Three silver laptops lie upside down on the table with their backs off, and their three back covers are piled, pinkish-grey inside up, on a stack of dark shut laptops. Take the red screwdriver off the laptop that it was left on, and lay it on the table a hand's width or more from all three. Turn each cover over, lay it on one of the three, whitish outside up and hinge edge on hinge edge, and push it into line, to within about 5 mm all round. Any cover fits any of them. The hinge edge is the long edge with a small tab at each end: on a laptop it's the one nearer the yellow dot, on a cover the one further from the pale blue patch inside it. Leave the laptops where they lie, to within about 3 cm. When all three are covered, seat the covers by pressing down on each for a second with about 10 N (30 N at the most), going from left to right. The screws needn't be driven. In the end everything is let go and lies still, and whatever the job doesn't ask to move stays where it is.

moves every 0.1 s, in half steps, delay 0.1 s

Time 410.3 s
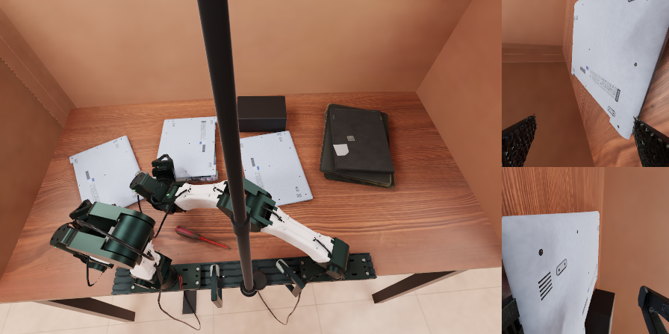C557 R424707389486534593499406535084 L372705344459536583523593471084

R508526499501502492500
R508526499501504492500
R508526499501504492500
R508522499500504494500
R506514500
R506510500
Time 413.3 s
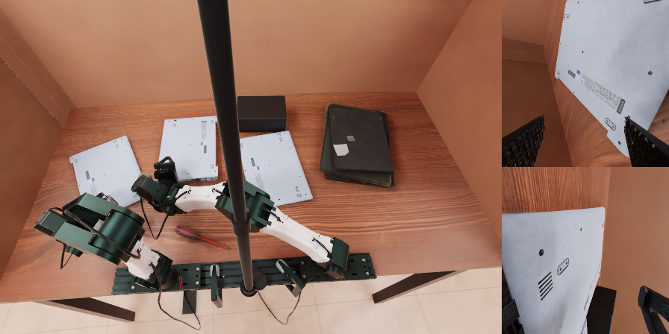C557 R426711389489535593497406535084 L365706352471554579547580463065

R478446456503490508500 L453502554477484466492
R473448438502486504500 L457502555473482468488
R474448424500484502500 L461502555470480469491
R478430426498484504500 L465502555468480473487
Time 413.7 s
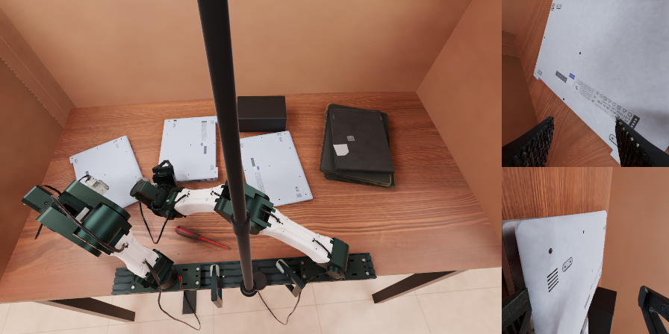C557 R424712383487535593493406535084 L361707361481571568566560455050

R483414434495486508500 L467502554468478475491
R510408477489492509500 L471504554466476477488
R533416513481496506500 L476508552464476479492
R570446546464498503484 L479508554463476483488
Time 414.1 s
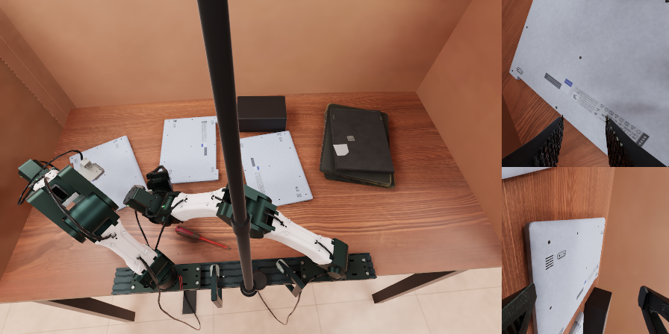C557 R424705376485540590488408538084 L359708369490585551578538451034

R600472575450502502484 L482510553463476485491
R628492583440508503480 L486512551463474489488
R635500571433510507487 L488516551461474491492
R635504541431510510481 L494520552460474493489
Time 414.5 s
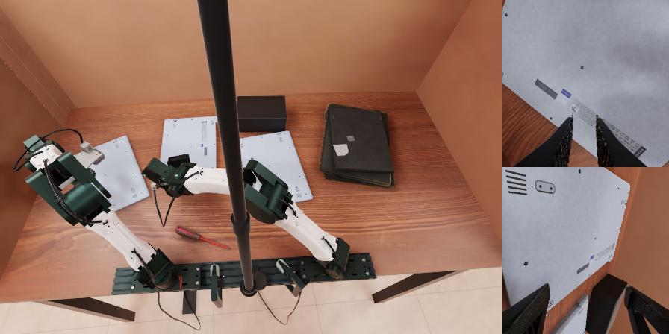C557 R448706392498564576486424564056 L360709376497595531586518453018

R633502523431508512487 L496524552462474495492
R636498507431508514482 L500532548464474497493
R638496501431510514487 L502536546464474499500
R641494492434512519481 L503536540470478502492
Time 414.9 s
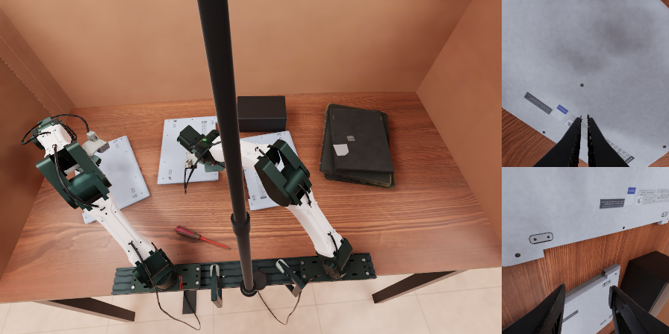C557 R476710398509587548495453588032 L361712384501599510592503460005

R638492485438514525487 L503536534476480502495
R635484475443514529483 L498526524484486505500
R629478473447516534489 L495520516492492505500
R603476468457514533487 L496504506496496506500
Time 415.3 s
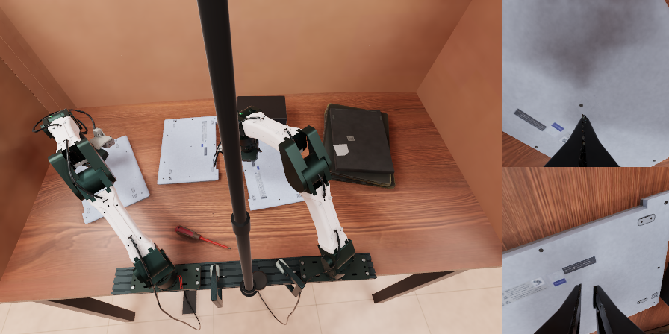C557 R505711400509598517513482597007 L362715388501600501594499467000

R581480469467510531493 L496492498498500504500
R535482471480500526500 L496492500
R500480472488494521500 L498494502
R486498477493490513500 L500492504
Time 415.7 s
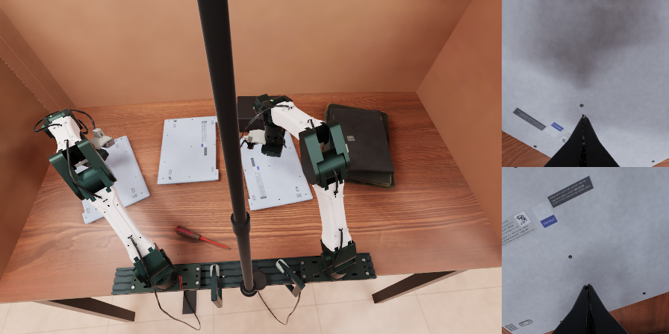C557 R518712399502600504524495597000 L362715388501600501595499468000

R490516481492492505500 L500492504
R492514479492492503500 L500492504
R492512481492492503500 L500492504
R491512483492492503500 L500492506
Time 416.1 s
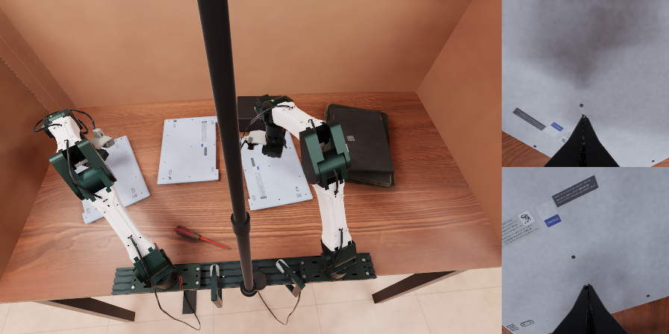C557 R518712398502600503523496597000 L362715387501600500595499468000

R491510483494492505500 L500494504
R489510483494494505500 L498492504
R490510481492494505500 L496492504
R492510481492494505500 L498494504
R492510481494494503500 L498492504
R489510483494494503500 L498492504
R492510481492494503500 L496494504
R490510481492494505500 L496494504
R489510483494494505500 L496494504
R489510483494494505500 L498492504
R492510481494494505500 L498492506
R492510481492494505500 L498492504
R492510481492494505500 L496494504
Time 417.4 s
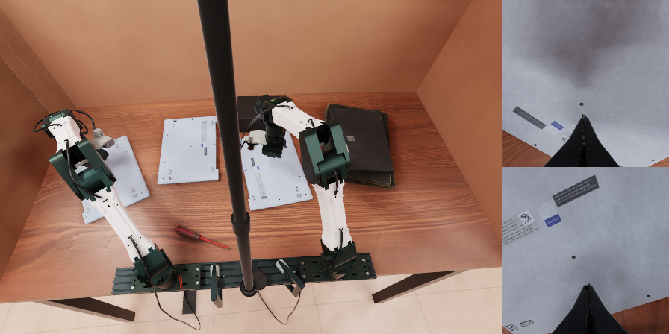C557 R518712398502600503523496597000 L362715387501600500595499468000

R489510483494494503500 L496494504
R489510483494494503500 L498494504
R491510483494494505500 L497498510503502508500
R489510483492494505500 L499504516505504510500
R490510481492494505500 L505542506498504506500
R489510483494494505500 L514572495490502497500
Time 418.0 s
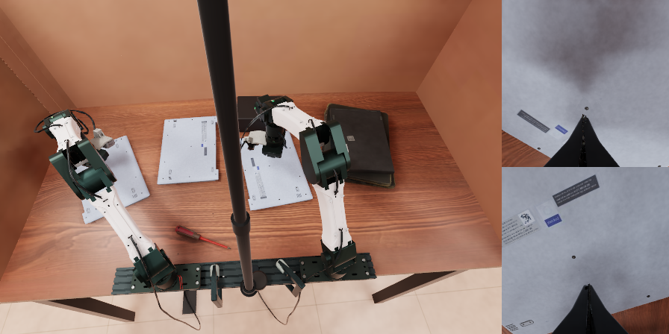C557 R518712398502600503523496597000 L361718389498600501594502467000

R491510483494494505500 L513568491490502495500
R491510483494494503500 L511564489490500495500
R491510483494494503500 L513562485488500495500
R491510483494494505500 L513560485488500495500
